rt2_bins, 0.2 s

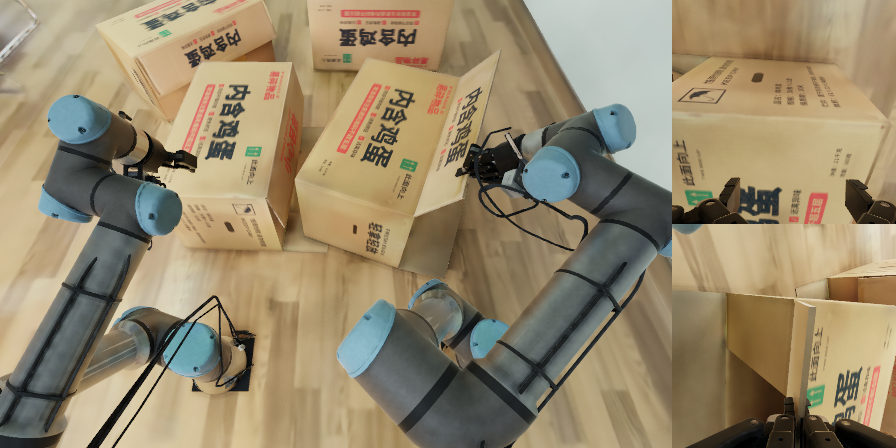R 351 -287 411, 39 47 -79, 25 78 58, 5. L 377 401 412, 46 -1 -89, 1 100 -1, 87. Camera -182 -3 1037, 53 2 -85, 0 -100 -2

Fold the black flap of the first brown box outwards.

0 128 128 128 128 128 128 255 128 128 128 128 128 128 0
